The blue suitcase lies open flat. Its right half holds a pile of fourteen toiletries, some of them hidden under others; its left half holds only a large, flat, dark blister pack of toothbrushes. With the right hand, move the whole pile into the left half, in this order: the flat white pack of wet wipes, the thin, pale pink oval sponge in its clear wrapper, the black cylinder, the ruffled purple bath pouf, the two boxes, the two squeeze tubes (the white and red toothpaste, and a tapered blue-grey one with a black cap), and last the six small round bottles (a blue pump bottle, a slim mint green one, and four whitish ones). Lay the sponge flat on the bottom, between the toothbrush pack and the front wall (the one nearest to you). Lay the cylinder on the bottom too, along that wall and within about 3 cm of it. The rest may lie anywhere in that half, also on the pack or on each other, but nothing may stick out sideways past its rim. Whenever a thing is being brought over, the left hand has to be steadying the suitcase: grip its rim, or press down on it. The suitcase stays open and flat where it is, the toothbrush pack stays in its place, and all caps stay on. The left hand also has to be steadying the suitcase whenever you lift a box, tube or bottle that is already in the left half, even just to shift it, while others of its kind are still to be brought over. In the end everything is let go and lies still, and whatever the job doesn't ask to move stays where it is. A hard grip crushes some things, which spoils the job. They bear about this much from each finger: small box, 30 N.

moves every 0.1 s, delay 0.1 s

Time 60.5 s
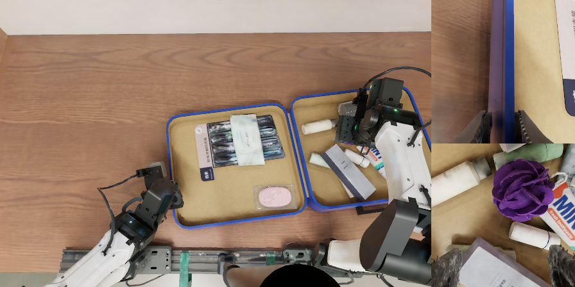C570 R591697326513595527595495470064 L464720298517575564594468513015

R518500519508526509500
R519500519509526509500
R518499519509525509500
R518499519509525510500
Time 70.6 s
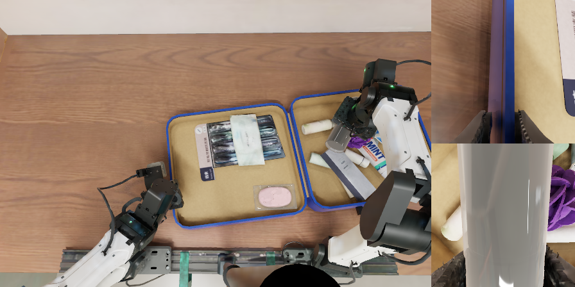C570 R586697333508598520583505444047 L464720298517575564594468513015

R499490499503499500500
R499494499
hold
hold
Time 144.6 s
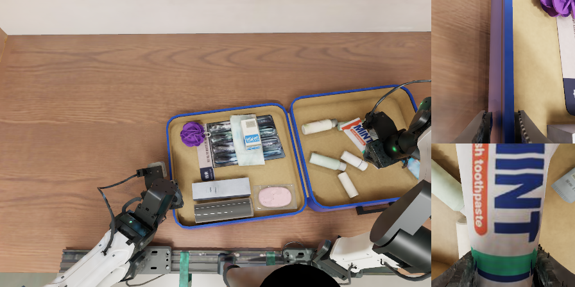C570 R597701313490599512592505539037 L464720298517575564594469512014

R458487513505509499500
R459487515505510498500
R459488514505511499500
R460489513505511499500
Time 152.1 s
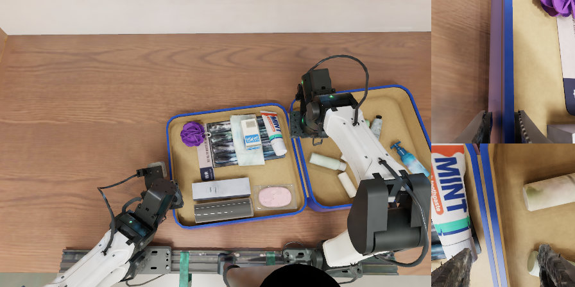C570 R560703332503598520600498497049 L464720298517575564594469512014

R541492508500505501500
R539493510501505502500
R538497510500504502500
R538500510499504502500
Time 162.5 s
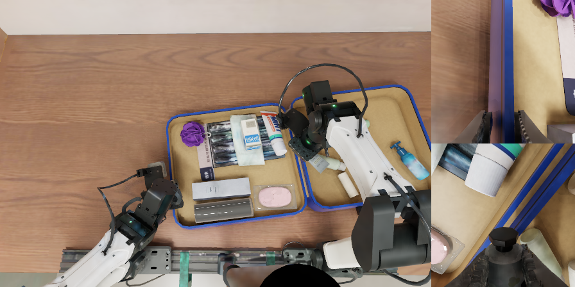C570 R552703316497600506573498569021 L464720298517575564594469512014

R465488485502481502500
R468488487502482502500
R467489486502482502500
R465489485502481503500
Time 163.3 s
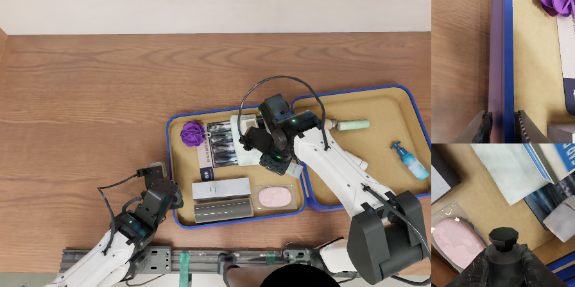C570 R531703307494600503543500590021 L464720298517575564594469512014

R467489486501482504500
R463489488502481505500
R464489490502482505500
R462490491502482505500
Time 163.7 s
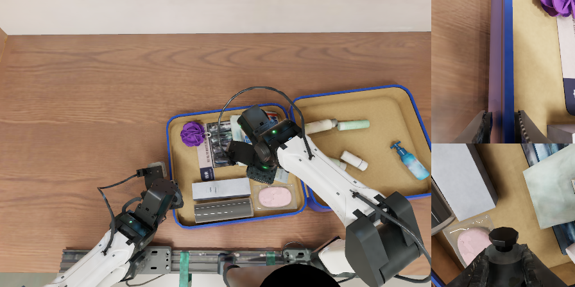C570 R521703301493600500526502596021 L464720298517575564594469512014

R457489493503480505500
R461489495503482506500
R460493493502482506500
R459498491502481506500
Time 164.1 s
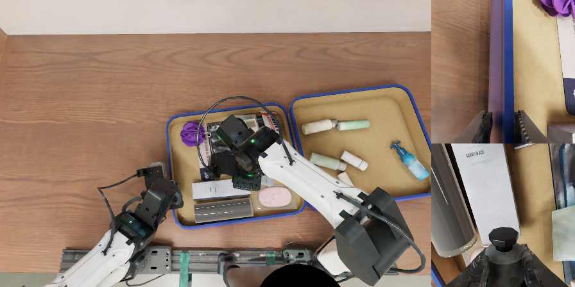C570 R512704296492600497509503600021 L464720298517575564594469512014

R463498493502483506500
R470503494501486505500
R476506498502489505500
R479507497501490504500
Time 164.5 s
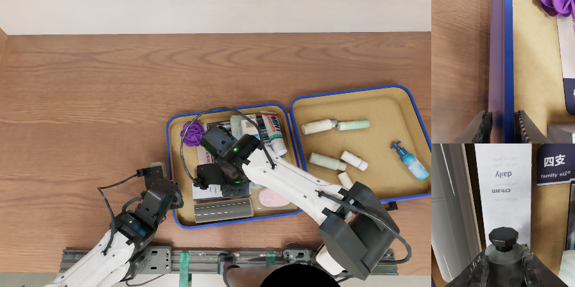C570 R503708294489599496495503600021 L464720298517575564594469512014

R485508497500493503500
R490510498500495503500
R493510498500496503500
R496506496500496501500
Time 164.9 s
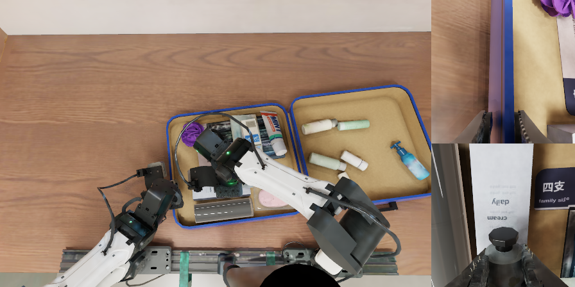C570 R500713294487599497491502600021 L464720298517575564594469512014

R496504497500497501500
R494504498500497502500
R495506499500497502500
R496504498500497501500
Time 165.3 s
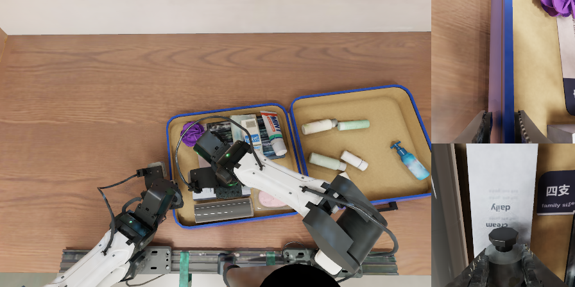C570 R499715294487599497491502600021 L464720298517575564594469512014

R495503499500497502500
R494503500501497502500
R495502499501497502500
R496500498
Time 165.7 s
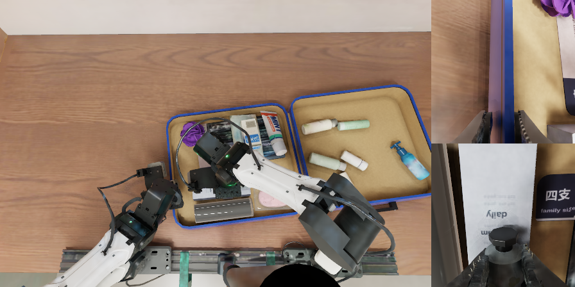C570 R499717295486599498491501600021 L464720298517575564594469512014

R497499497
R497499497
R497499498
R497499498
R497499498
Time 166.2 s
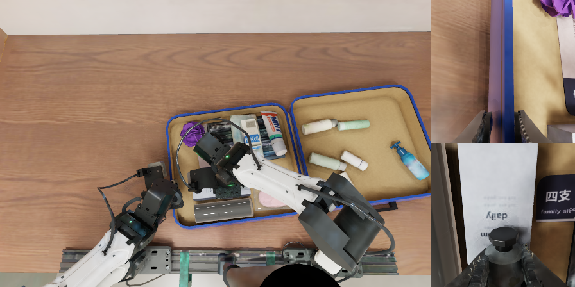C570 R499717295486599498490500600021 L464720298517575564594469512014

R497499498
R497499498
R498499498
R498499499
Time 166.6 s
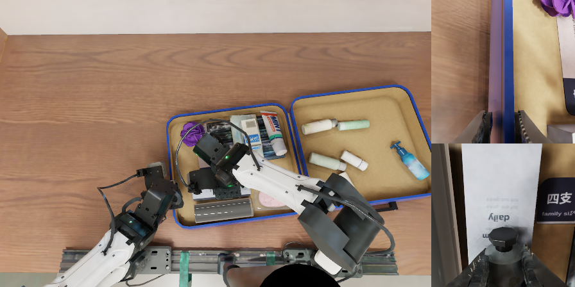C570 R498717294485599498488500599021 L464720298517575564594469512014

R499499499
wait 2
R499499500499500501516
R499499500499500501516
R500499501500501500510
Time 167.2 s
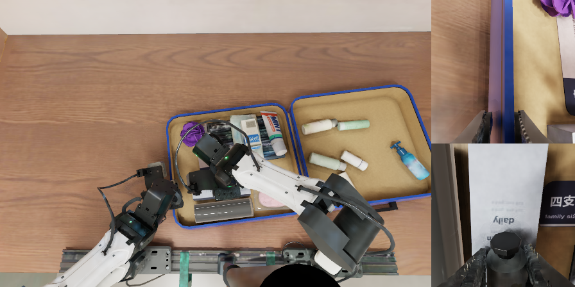C570 R498717293484599496488502599035 L464720298517575564594469512014

R501499504
R501499504
R501499505
R498492506503501501500
R496485508504501502500
R495472510505501503500
R494460512505502504500
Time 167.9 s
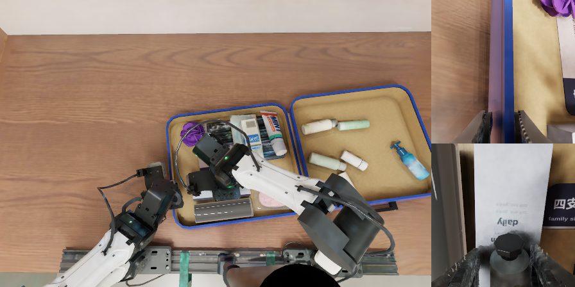C570 R498716293485599495488503599036 L464720298517575564594469512014

R506455514506504504519
R519457515506507503519
R528463513506509501509
R535474512505510500500
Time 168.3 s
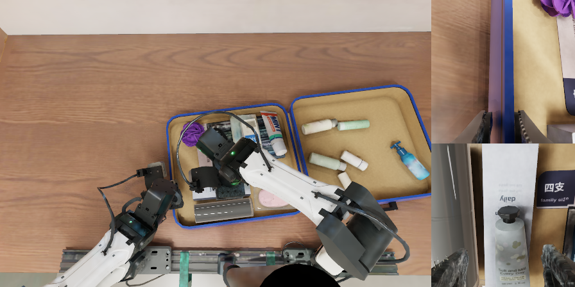C570 R503706294484599497492501600055 L464720298517575564594469512014

R540483509504510498500
R548491505502510495500
R539495502502507495500
R539496504503507496500
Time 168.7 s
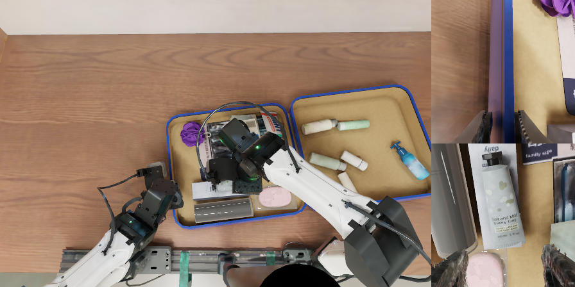C570 R514702296486599501503500600055 L464720298517575564594469512014

R543496505504508496500
R549496506504510495500
R537496504503507496500
R537497503503506496500
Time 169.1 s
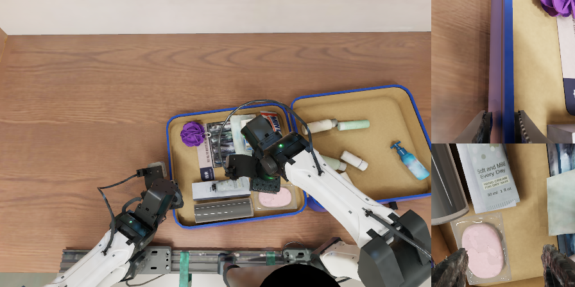C570 R526702298489599504513497599055 L464720298517575564594469512014

R542498503503507496500
R549498504504509496500
R537497503504506497500
R537497502503506496500
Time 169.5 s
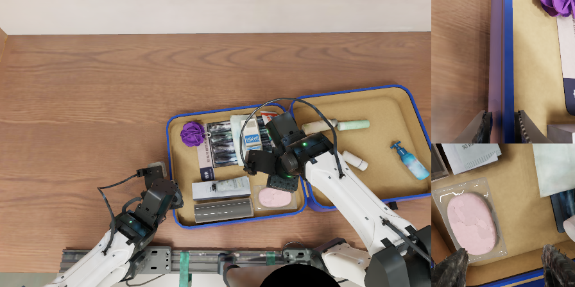C570 R538702299492599508523495597055 L464720298517575564594469512014

R541498502503507496500
R548498502503509496500
R537498500503506496500
R536498500503505496500
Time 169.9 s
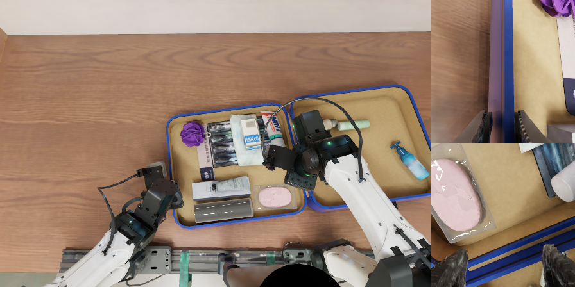C570 R550701301494599511532492594055 L464720298517575564594469512014

R540499500503506496500
R547499502503508496500
R535499501503505497500
R535499501503505497500
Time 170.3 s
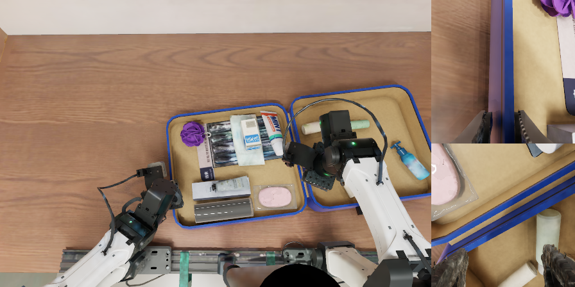C570 R563701302497599513541489591055 L464720298517575564594469512014

R539499500503506497500
R545498501504508497500
R532498499503505497500
R532499499502505497500
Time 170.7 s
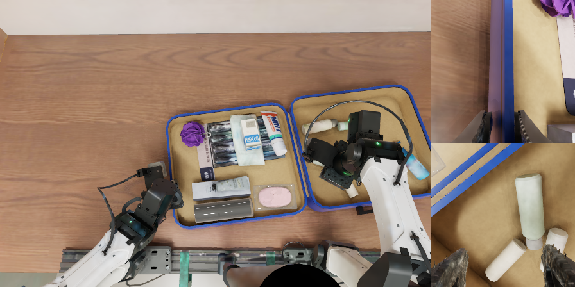C570 R575701303501599517549485586055 L464720298517575564594469512014

R536499501502506498500
R544499502503508498500
R531499502502505499500
R531497505503505499500
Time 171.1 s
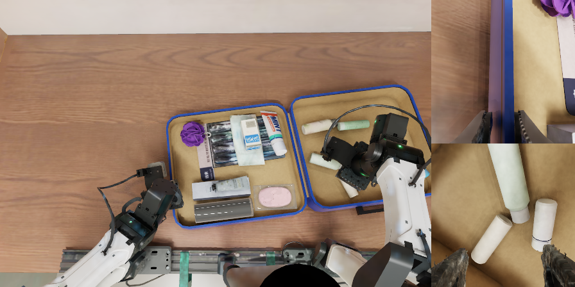C570 R587702303504598518557483581055 L464720298517575564594469512014

R536495508504506499500
R544494510505508499500
R532492509505505499500
R532492510506505499500
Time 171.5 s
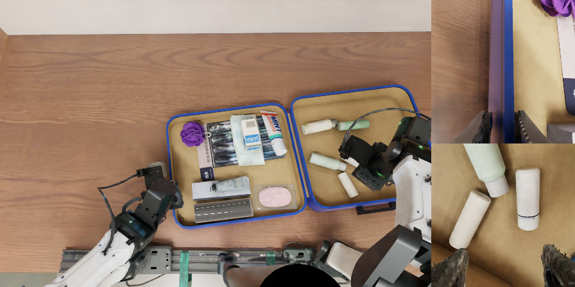C570 R598703303507598519564481575055 L464720298517575564594469512014

R536492511506506500500
R545492512506509500500
R533492509505506500500
R533492509506506499500
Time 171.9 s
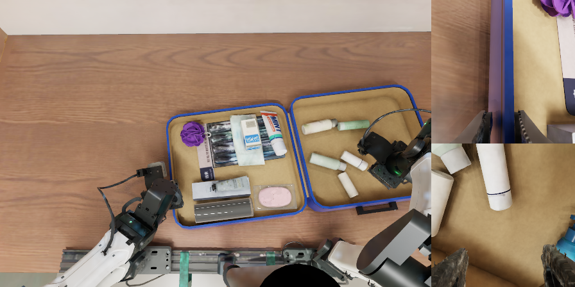C570 R609703305508597522570478568055 L464720298517575564594469512014

R537492510507507499500
R543493511507508499500
R534494508505506500500
R528493508505505500500
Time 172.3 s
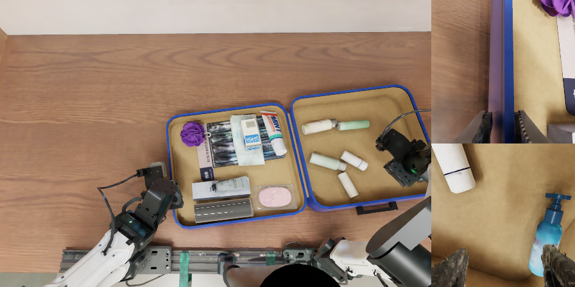C570 R620704307511596526575475561055 L464720298517575564594469512014

R525492509505504500500
R525492509506504499500
R522493507505504499500
R519493506504503499500
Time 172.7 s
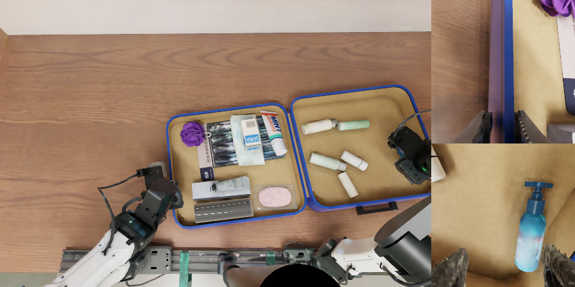C570 R627704308512595528578473557055 L464720298517575564594469512014

R514493505503502500500
R513493505504502500500
R514493505504502499500
R515493506504502499500
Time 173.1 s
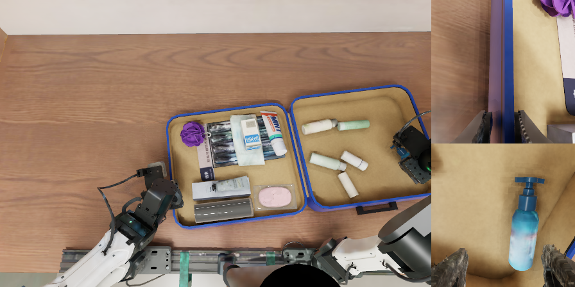C570 R629704309512595530579473555055 L464720298517575564594469512014

R516492506504502499500
R515493505504503499500
R512493504503502499500
R509493504503502500500
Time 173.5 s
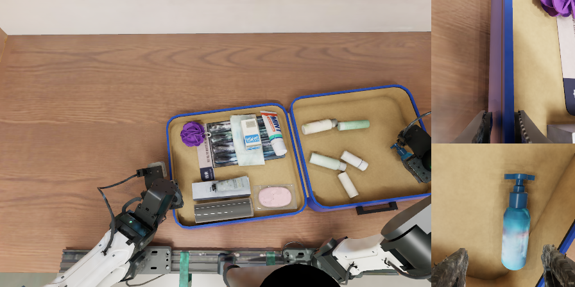C570 R631704310513594531579472554055 L464720298517575564594469512014

R508493504
R508493503
R507493503
R508493503
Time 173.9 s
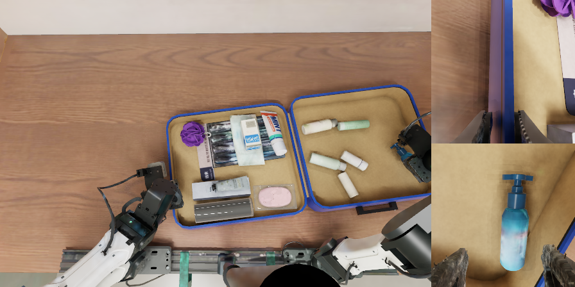C570 R632703310513594532579471554055 L464720298517575564594469512014

R505495502
R502497500
hold
hold
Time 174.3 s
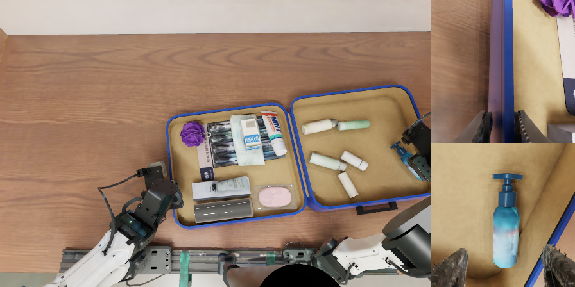C570 R633702311514593533580470552055 L464720298517575564594469512014

hold
hold
R499508499498501499500
R498517498496502498500
R501531498494503496500
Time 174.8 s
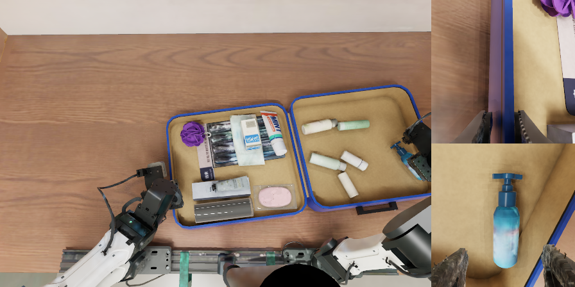C570 R635702311515593534580468551055 L464720298517575564594469512014

R501543493491504496500
R496540491490503498500
R499535491491503498500
R504528495494502496500
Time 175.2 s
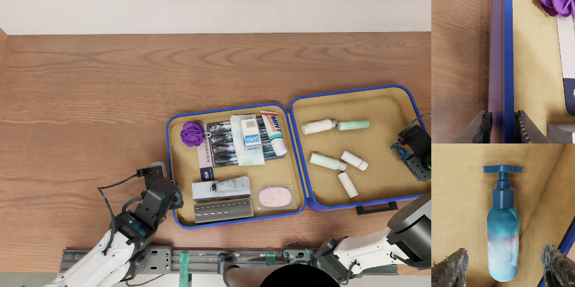C570 R637711312520593530581467549055 L464720298517575564594469512014

R503526495495501497500
R499526494494500499500
R497524494495500500500
R497522495495500500500
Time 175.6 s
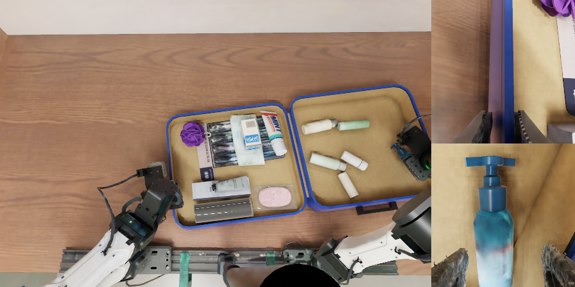C570 R641716313523593529580465548055 L464720298517575564594469512014

R495518494496500500500
R495517494496500500500
R496516494496500499500
R495518493496500500500
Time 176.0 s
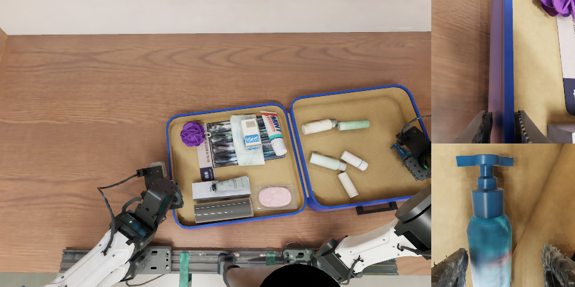C570 R641718314524593530580464548055 L464720298517575564594469512014

R496518494496500500500
R498518495496500499500
R498516494496500499500
R498513494496500499500
